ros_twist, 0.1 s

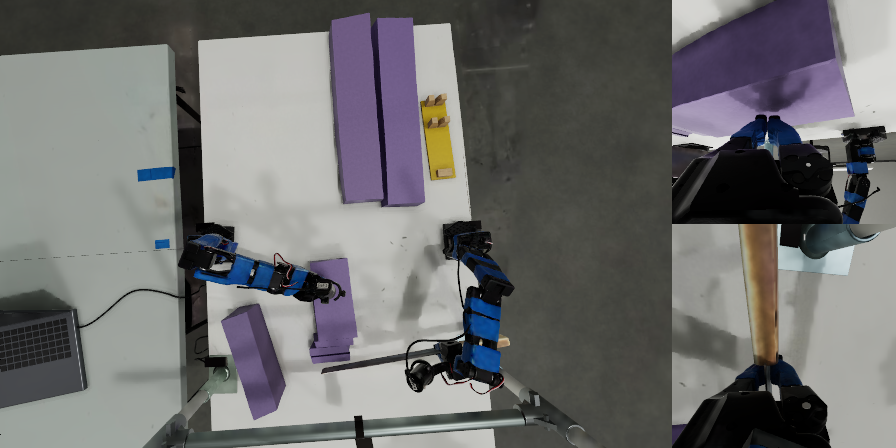R -269 -238 107, -17 6 -98, -97 -17 15, 2. L -101 24 82, -24 -65 -72, 94 -35 0, 0. Camera 5 4 717, 7 0 -100, -1 -100 0

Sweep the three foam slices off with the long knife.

right_twist: {linear: {x: 0.028, y: -0.007, z: -0.033}, angular: {x: 0.01, y: 0.04, z: 0.00}}
right_gripper: {position: 0.000}
left_twist: {linear: {x: 0.000, y: -0.007, z: -0.071}, angular: {x: -0.04, y: 0.02, z: -0.01}}
left_gripper: {position: 0.000}
